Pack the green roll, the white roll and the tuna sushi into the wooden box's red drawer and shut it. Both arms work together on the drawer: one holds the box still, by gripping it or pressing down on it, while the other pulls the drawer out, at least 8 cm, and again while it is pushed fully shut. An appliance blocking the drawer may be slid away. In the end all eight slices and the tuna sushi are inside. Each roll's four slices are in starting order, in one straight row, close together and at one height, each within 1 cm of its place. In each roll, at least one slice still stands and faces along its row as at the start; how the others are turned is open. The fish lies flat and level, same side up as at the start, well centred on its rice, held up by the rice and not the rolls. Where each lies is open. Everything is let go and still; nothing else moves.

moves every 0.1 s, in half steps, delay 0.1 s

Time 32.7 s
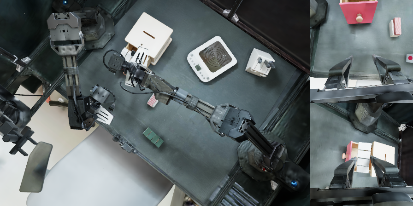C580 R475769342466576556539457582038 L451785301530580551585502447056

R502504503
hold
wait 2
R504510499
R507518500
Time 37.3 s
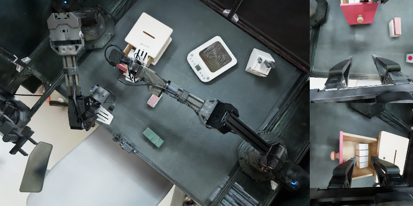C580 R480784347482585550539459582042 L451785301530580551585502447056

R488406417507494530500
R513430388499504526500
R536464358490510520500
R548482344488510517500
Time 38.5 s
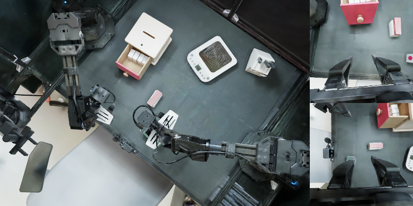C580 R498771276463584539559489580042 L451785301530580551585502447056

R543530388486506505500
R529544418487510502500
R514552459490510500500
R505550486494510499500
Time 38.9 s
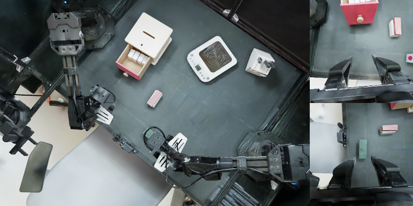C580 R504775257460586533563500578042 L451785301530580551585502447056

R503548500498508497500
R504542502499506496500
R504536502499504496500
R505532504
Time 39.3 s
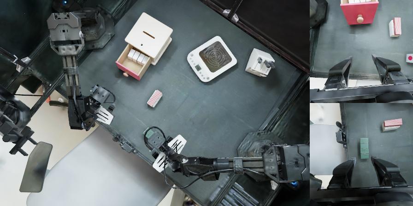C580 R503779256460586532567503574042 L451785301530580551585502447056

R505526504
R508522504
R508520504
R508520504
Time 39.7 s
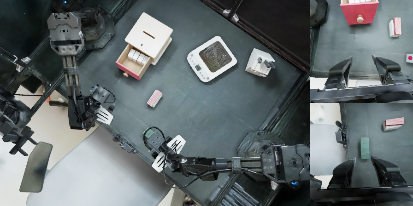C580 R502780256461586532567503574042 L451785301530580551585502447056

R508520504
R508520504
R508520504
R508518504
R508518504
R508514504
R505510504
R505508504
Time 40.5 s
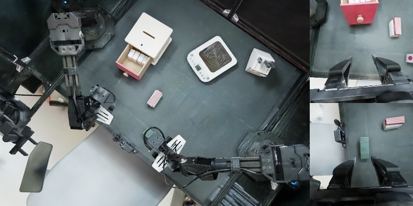C580 R503782256462586532567502574042 L451785301530580551585502447056

R505508504
R505508504
R505508504
R505508504
R504506502
R504506502
R504506502
R501504502
R501504502
R501504502
R501504502
R501504502
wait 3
R494520515500500500513
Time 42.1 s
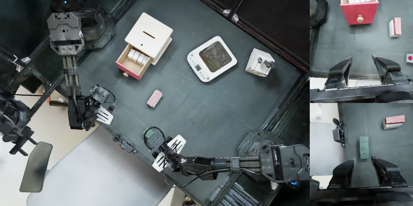C580 R503782257462587533567502574042 L451785301530580551585502447056

R485542526500498500513
R479554536500498500508
R478556534
R482548523
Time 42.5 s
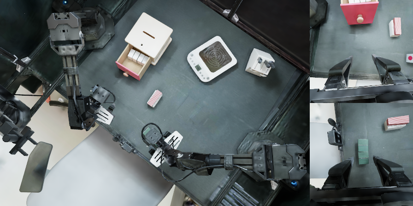C580 R500789261462587532567501574055 L451785301530580551585502447056

R482534513
R486518508
R485510506
R485504504
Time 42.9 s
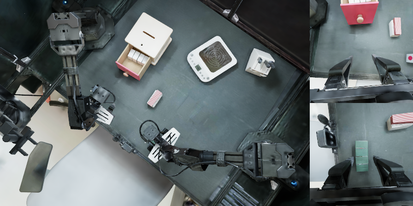C580 R499797264463587532567500575055 L451785301530580551585502447056

R485502504
R487496502
R486492501
R487488502
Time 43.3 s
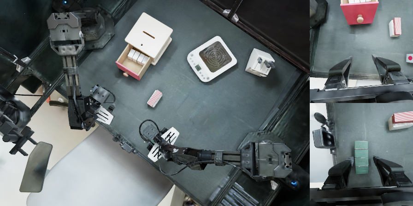C580 R499799264463587532566500575055 L451785301530580551585502447056

R487488500
R488490501
R488490501
R488490501
R488490501
R489490498
R492492499
R494494499
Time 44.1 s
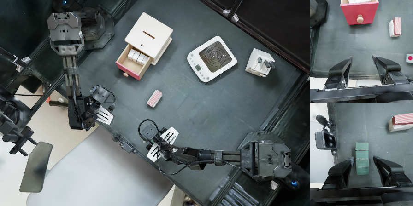C580 R498798265463587532566501575055 L451785301530580551585502447056

R494494499
R496496498
R497496500
R497496500
R497496500
R497496500
R497496500
R496496498
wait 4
R501500494500500500468
R501500494500500500468
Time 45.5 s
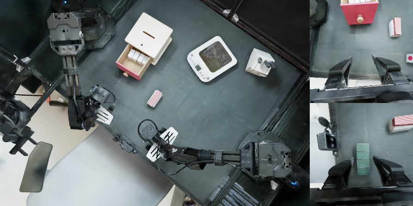C580 R497797265462587532567501575049 L451785301530580551585502447056

R501500494500500500481
R501498494500500500488
R501498494500500500488
R501498494500500500488
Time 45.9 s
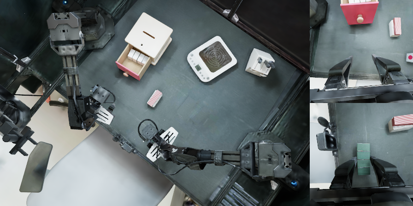C580 R497797265462587533567501574036 L451785301530580551585502447056

R499472496
R499444496
R493408508
R489388518
R480390557499498508490
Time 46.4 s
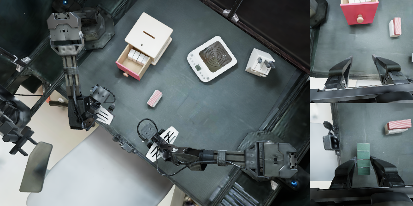C580 R497789265464587532566500575036 L451785301530580551585502447056

R473398595500496513490
R465410631499498516490
R461420649499498516490
R458426654500496517490
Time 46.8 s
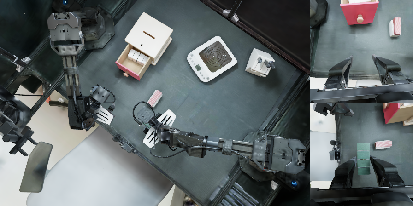C580 R493773281458585531563503578036 L451785301530580551585502447056

R456438655499496516490
R454440652499496516490
R455442651498496514490
R457452650499496516490
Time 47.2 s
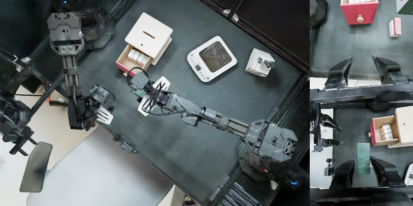C580 R485763309450582530559506580036 L451785301530580551585502447056

R459462646499496516490
R467478622498496514490
R470490597498496511490
R476496565499498508490
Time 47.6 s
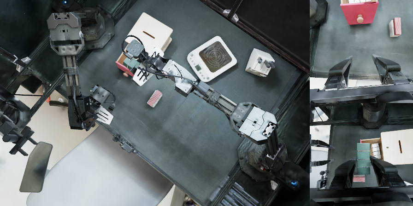C580 R479759333445578528556510582036 L451785301530580551585502447056

R481496544500498507490
R486492528500498507490
R491492522502498506490
R493488518502498506490
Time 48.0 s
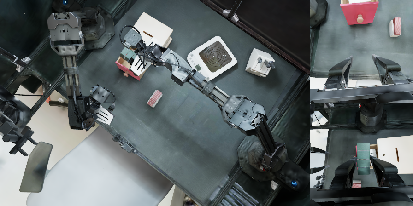C580 R477761341443577527555512583036 L451785301530580551585502447056

R494486515
R496484511
R498484507
R498482504
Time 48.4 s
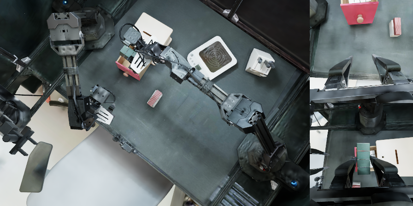C580 R476762343442577526554512583036 L451785301530580551585502447056

R500482503
R500482503
R500482503
R500482503
R500482503
R501482504
R500482503
R500482503
R500482503
R500482503
R500486503
R498486501
R498486501
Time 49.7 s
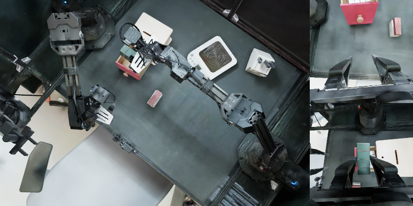C580 R476761343441577526554513583036 L451785301530580551585502447056

R498486501
R498486501
R500488500
R500490500
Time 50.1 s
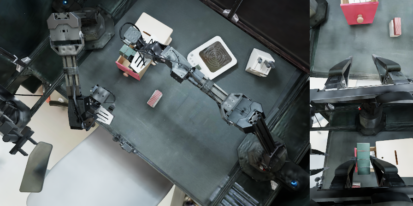C580 R476761343441576527554513583036 L451785301530580551585502447056

R500490500
R500490500
R500490500
R500490500
R500490500
R499514496492500509490
R500538493484498515490
R502550493484500509490
R505550494488500504490
R504542492493500500490
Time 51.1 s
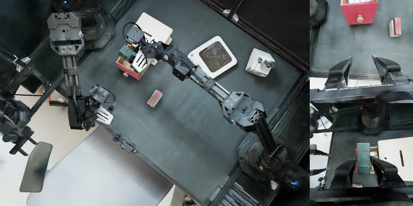C580 R475764343436573522552521583036 L451785301530580551585502447056

R502538489
R504530492
R504526492
R504524492
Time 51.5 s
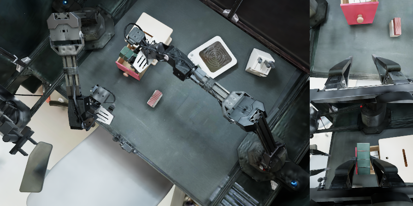C580 R475767343435573521552523582036 L451785301530580551585502447056

R504522492
R504520492
R502520493
R501514494
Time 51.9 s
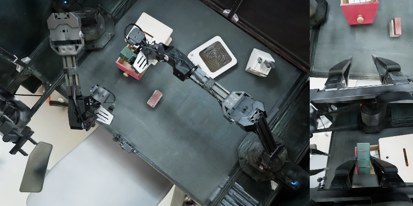C580 R475768343435573521552523582036 L451785301530580551585502447056

R501514494
R501514494
R501514494
R501514494
R501514494
R501514494
R499512496
R500508497
R500508497
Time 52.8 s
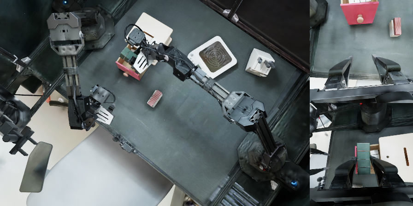C580 R476768343435574520552523582036 L451785301530580551585502447056

R502508499
R500506500
R500506500
R499504498
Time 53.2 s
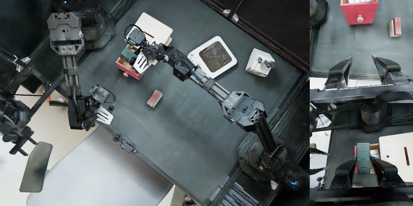C580 R476769342436574520552523582036 L451785301530580551585502447056

R499504498
R499504498
R499504498
R499504498
hold
R499514498
R499526496496498501490
R501532494492500503490
R504534495491500504490
R503536498488500501490
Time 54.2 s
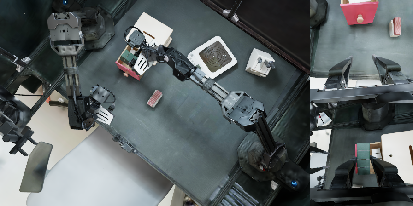C580 R475772341435574517551526582036 L451785301530580551585502447056

R503542500486500498490
R501548504482498493490
R498544507483496490490
R495538506487496490490
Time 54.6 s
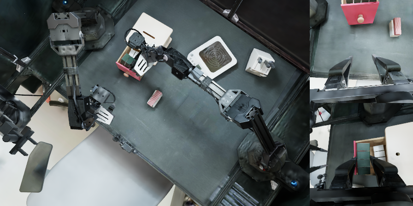C580 R475779340436576510550531581036 L451785301530580551585502447056

R495530506492498489490
R495518506496498491490
R492508503498498494490
R494502505
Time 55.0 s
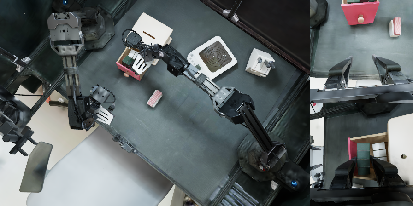C580 R475785340441581504551533580036 L451785301530580551585502447056

R495502506502500499490
R494500505
R494496505
R495496504
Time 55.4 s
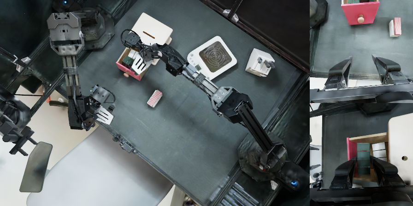C580 R475787340443582504551532580036 L451785301530580551585502447056

R495496504
R495498504
R495498504
R495498504
R495498504
R495498504
R497496502
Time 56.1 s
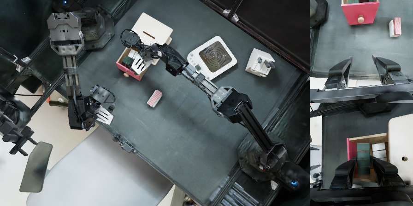C580 R475787340443582504551531580036 L451785301530580551585502447056

R497496502
R497496500
hold
hold
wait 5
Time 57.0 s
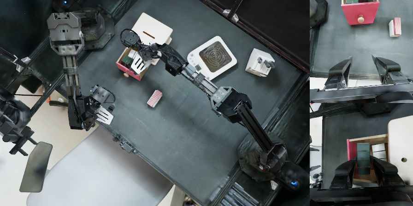C580 R475786341443582504551531580036 L451785301530580551585502447056

R502502503506500495490
R504504505513500490490
R505504506517500490490
R505502506519500488490
R506504505519498488490
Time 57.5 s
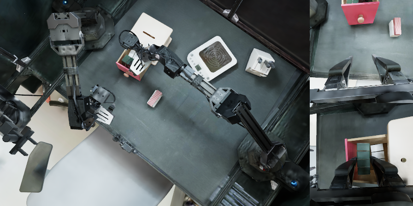C580 R475788342447584510552523582036 L451785301530580551585502447056

R509502506520498487490
R508496504514500492490
R506492501508500497490
R506492498
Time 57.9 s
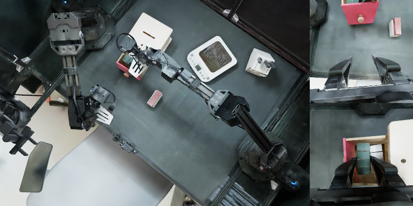C580 R475789343452586518553512584036 L451785301530580551585502447056

R504492499
R507492500
R507494500
R506494498
R506492498
R505492496
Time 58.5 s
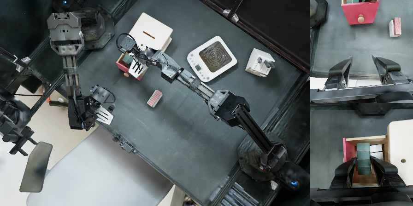C580 R475789343452586518553512584036 L451785301530580551585502447056

R503492498
R503492498
R504492499
R504492499
R504492499
R503492498
R503494500
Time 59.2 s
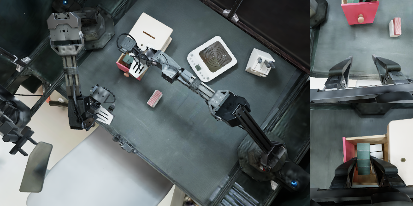C580 R476789343452586518553512584036 L451785301530580551585502447056

R502494499
R502494499
R502492499
R503492500
R502494499
R502494499
R502494499
R502494499
R502494499
R502492499
R500494500
R500494500
